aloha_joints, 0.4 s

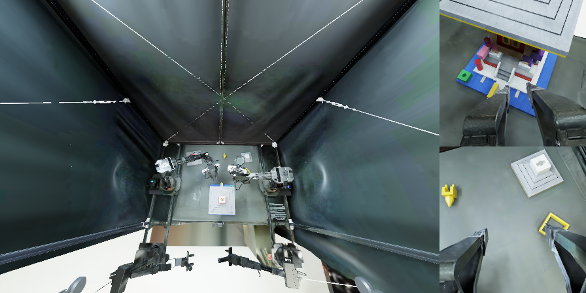R joints 0 4 17 -40 87 115, 137 -156 174, 64 -23 -73, -30 -95 4, 63. L joints 29 14 11 -60 80 110, 24 45 175, -78 -34 -52, -43 90 5, 18. Camera -180 15 1234, 43 -1 -90, 1 -100 1
[0.505, 0.238, 0.196, -1.039, 1.396, 1.925, 0.28, -0.009, 0.065, 0.291, -0.700, 1.522, 2.014, 0.98]

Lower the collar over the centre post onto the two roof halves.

[0.505, 0.237, 0.196, -1.039, 1.396, 1.925, 0.29, -0.038, 0.301, 0.431, -0.524, 1.504, 2.607, 1.00]
